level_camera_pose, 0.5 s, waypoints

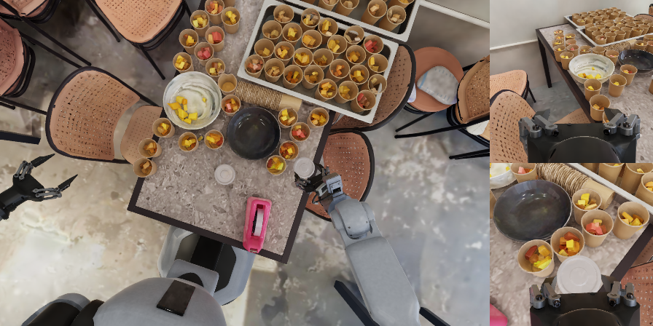R 210 948 26, -20 87 46, 91 -1 40, 74. L -522 790 32, 53 59 61, 75 1 -66, 90. Camera 1053, 0 100 5, 100 0 0
R552737256480587546591499540074 L369698258553559561575501434090

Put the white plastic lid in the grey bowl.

R534737278485586549594497535067
